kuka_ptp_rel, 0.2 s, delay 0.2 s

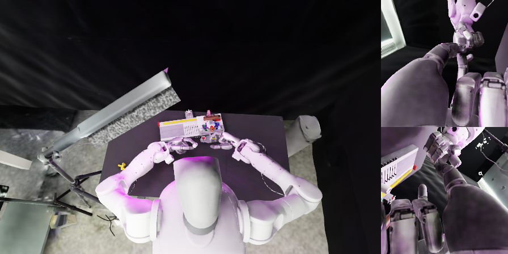R joints 52 -63 20 105 -58 0 0, 407 -83 170, -14 87 -47, -97 -4 23, 36, tips -46 -73 199, -45 -119 199, -26 -79 97, -5 -80 91, 14 -85 82. L joints 41 -46 27 89 -33 23 7, 379 23 182, -37 -89 26, 68 -45 -58, 5, tips -37 94 187, -38 107 188, -22 83 95, -3 85 90, 15 90 78. Camera 7 29 1301, 40 1 -91, 1 -100 -1

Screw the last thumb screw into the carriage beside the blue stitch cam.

R: PTP_REL {A1 -0.67, A2 1.64, A3 0.96, A4 -0.50, A5 0.73, A6 0.84, A7 0.30}
R: GRIP(38.2)
L: GRIP(0.0)
